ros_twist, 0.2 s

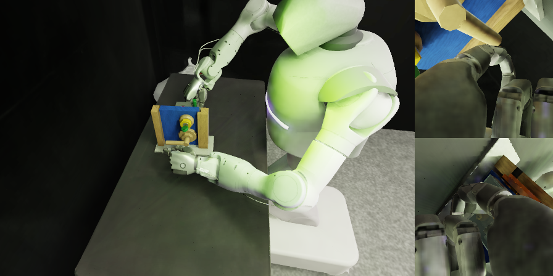R 467 -159 82, -17 39 -90, -99 -3 17, 0, tips -43 -88 190, -42 -92 190, -29 -73 101, -9 -76 96, 11 -84 87. L 552 68 81, 52 -77 -37, 84 55 3, 0, tips -37 93 187, -39 98 187, -23 80 98, -2 81 92, 15 86 84. Camera 364 727 826, 4 -70 -72, -100 -5 0

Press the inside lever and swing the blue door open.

right_twist: {linear: {x: 0.000, y: 0.012, z: -0.005}, angular: {x: 0.00, y: 0.00, z: 0.00}}
right_gripper: {position: 0.000}
right_thumb: {thumb_x: 0.000, thumb_y: 0.000, thumb_z: 0.000}
right_index: {index_x: 0.000, index_y: 0.000, index_z: 0.000}
right_middle: {middle_x: 0.000, middle_y: 0.000, middle_z: 0.000}
right_ring: {ring_x: 0.000, ring_y: 0.000, ring_z: 0.000}
right_little: {little_x: 0.000, little_y: 0.000, little_z: 0.000}
left_twist: {linear: {x: 0.000, y: 0.000, z: 0.000}, angular: {x: 0.00, y: 0.00, z: 0.00}}
left_gripper: {position: 0.000}
left_thumb: {thumb_x: 0.000, thumb_y: 0.000, thumb_z: 0.000}
left_index: {index_x: 0.000, index_y: 0.000, index_z: 0.000}
left_middle: {middle_x: 0.000, middle_y: 0.000, middle_z: 0.000}
left_ring: {ring_x: 0.000, ring_y: 0.000, ring_z: 0.000}
left_little: {little_x: 0.000, little_y: 0.000, little_z: 0.000}
